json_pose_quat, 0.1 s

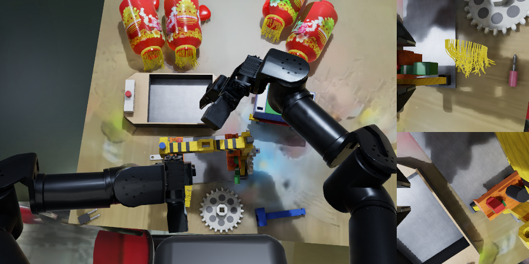R 484 -11 111, -7 40 -91, 55 78 30, 24. L 311 76 108, 26 2 -97, -6 100 0, 50. Camera 155 20 1162, 24 0 -97, 0 -100 0
{"right": {"position": [0.484, -0.011, 0.111], "rotation": [0.093, -0.275, -0.939, -0.186], "gripper": 0.024}, "left": {"position": [0.311, 0.076, 0.108], "rotation": [0.130, -0.028, 0.991, 0.005], "gripper": 0.050}}

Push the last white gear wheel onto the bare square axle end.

{"right": {"rotation": [0.094, -0.276, -0.939, -0.185], "gripper": 0.025}, "left": {"position": [0.307, 0.076, 0.127], "rotation": [0.130, -0.030, 0.991, 0.005], "gripper": 0.051}}
